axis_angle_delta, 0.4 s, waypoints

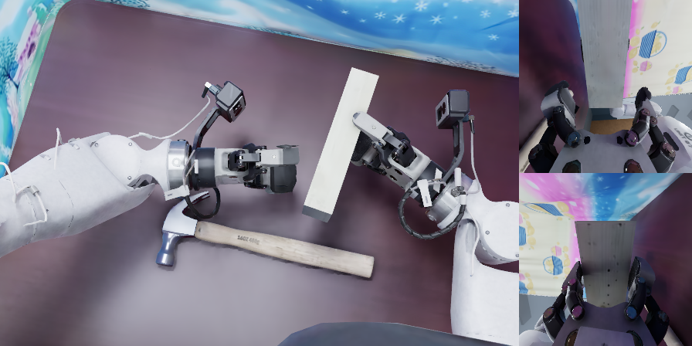R 506 -22 172, 50 87 3, 8 -2 -100, 85. L 439 48 165, 19 -98 3, -8 1 100, 105. Camera 169 54 1025, 28 5 -96, 17 -99 0

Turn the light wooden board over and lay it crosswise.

right gripper: 4.4
left position: 0.5 -3.6 0.2; rotation: -0.20 0.04 -0.98 0.6; gripper: 10.0
